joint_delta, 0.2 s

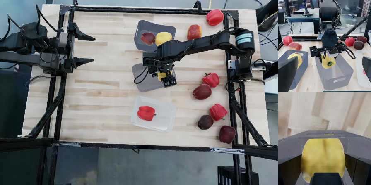R joints 0 118 86 -60 0 -16, -5 -82 50, -1 -2 -100, -96 -29 1, 69. L joints 1 20 29 -19 0 1, 2 221 281, 1 -99 -17, -100 -1 0, 80. Camera -309 25 959, 21 1 -98, 3 -100 0

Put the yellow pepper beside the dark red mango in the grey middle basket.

R500498496503500500512 L500500500500500500501
